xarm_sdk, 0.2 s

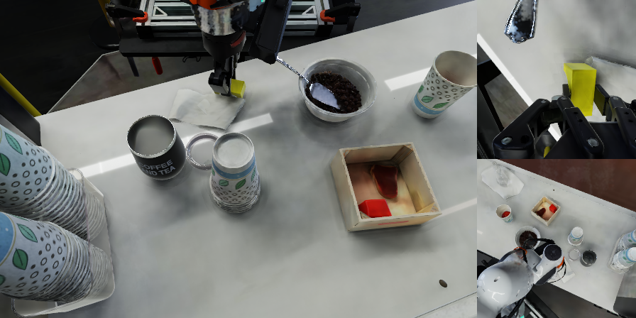R 315 -8 39, -5 2 -100, 97 -25 -6, 31. Camera 745 21 532, -46 -1 -89, 0 100 -2
arm.set_servo_cartesian([315.2, -7.5, 39.0, -176.7, -0.2, 75.4])
arm.set_gripper_position(318)

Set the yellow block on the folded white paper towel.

arm.set_servo_cartesian([315.1, -7.3, 39.2, -176.7, -0.2, 75.4])
arm.set_gripper_position(162)
